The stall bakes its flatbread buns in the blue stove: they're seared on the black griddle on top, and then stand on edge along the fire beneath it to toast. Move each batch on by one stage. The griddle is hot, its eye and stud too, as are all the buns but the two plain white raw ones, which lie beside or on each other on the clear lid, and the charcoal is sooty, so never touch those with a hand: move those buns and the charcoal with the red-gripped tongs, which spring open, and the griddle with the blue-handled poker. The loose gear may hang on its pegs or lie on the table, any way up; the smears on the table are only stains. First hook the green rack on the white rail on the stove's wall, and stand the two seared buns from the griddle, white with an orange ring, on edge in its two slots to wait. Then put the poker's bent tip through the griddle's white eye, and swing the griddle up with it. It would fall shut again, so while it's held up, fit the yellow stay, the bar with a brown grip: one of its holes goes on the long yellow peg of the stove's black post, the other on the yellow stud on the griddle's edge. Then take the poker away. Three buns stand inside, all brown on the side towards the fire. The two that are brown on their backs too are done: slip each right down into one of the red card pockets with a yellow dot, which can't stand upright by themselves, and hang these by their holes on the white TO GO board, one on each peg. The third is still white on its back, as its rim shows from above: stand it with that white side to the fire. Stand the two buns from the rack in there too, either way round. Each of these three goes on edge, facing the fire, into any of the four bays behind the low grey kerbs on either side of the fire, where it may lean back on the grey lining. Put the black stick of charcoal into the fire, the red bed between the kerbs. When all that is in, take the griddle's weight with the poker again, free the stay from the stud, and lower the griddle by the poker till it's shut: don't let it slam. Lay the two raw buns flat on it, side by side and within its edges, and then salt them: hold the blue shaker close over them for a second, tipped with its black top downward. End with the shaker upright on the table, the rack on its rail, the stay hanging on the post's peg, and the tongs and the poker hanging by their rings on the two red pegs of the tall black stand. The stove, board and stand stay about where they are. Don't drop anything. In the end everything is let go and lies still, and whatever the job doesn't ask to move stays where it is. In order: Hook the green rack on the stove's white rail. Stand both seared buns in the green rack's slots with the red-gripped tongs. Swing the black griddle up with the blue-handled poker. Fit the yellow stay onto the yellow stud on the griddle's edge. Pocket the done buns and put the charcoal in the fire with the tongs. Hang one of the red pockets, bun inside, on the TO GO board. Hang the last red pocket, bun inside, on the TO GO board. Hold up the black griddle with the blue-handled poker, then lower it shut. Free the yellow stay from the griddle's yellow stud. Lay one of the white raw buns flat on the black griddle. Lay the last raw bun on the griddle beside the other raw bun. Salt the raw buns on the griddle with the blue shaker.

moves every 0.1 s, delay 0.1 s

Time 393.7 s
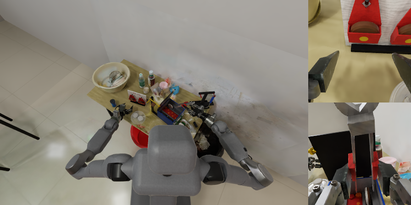C559 R556761401426503567567501574037e641740266 L440804428531541586594500466076e384746283

R514504477503501500500
R516503472505501500500
R518507467503501498500
R512506477
R512508478
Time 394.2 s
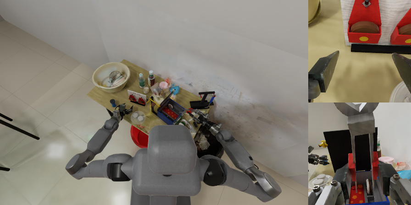C559 R564762388427500569568496573037e642733253 L440804428531541586594500466076e384746283

R513508478500500498500
R515510479
R511507483
R509506487500501498500
R507507492
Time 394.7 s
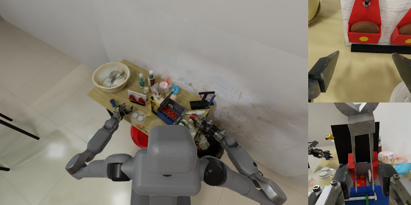C559 R569766379427501568568495573037e641729245 L440804428531541586594500466076e384746283

R504507494499500499500
R503508496e495507493
R503507496e494508492
R504505498
R504506498500501499500
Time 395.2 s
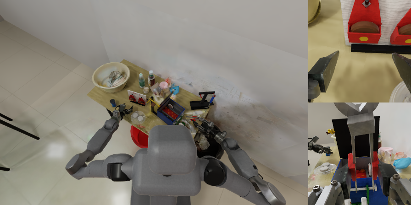C559 R571769376427503569568495573037e639730242 L440804428531541586594500466076e384746283

R503507497
R502504498
R501502499
Re497503497
Re497503497
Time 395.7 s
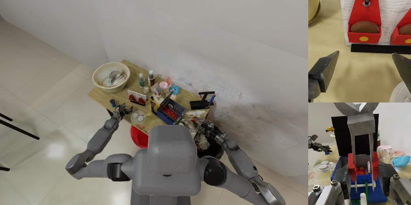C559 R572771375428504569569495572037e639730241 L440804428531541586594500466076e384746283

hold
hold
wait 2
R500501500499499501500
R500501499498498502500
R500507500
